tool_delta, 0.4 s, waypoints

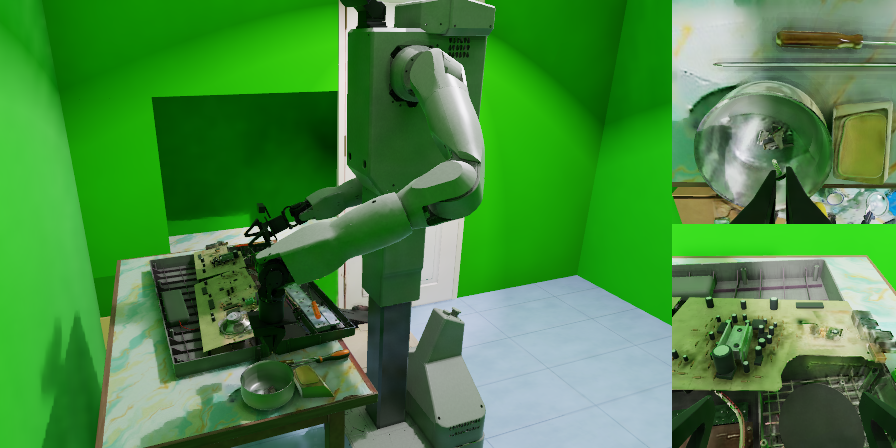R -315 675 1687, -88 38 -29, -32 -1 95, 89. L -151 681 1005, -4 100 4, 95 2 32, 6. Base. Camera 791, 0 34 94, 100 0 0

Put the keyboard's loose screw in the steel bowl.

R500500500 L482487536498497502495 B500500500
